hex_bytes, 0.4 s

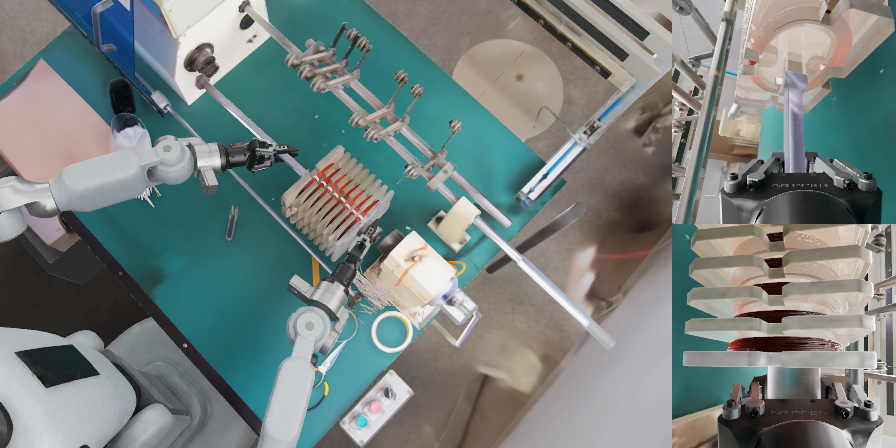R 90 1285 317, 49 29 82, 17 -96 24, 52. L -97 1304 510, 91 35 21, -26 90 -33, 20. Camera 1407, 0 97 25, 100 0 0

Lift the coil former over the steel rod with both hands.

86E8A460C89D81784BE4C9227836157DC7EC800FFF
